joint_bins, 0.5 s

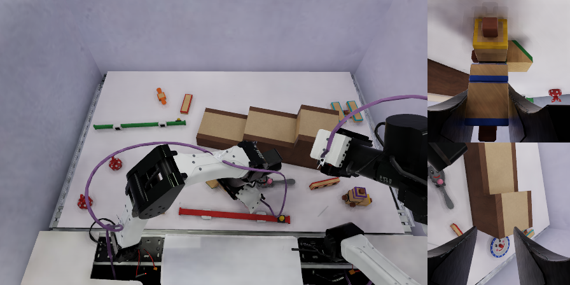R joints 17 44 72 -66 -18 -59, 185 -226 305, 64 51 -57, 75 -28 60, 45. L joints -65 118 89 -68 -19 69, 227 30 61, 23 24 -94, -71 70 0, 31. Camera -110 32 836, 51 2 -86, 1 -100 -2

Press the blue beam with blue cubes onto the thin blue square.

128 128 128 128 128 128 143 131 120 119 134 133 132 0
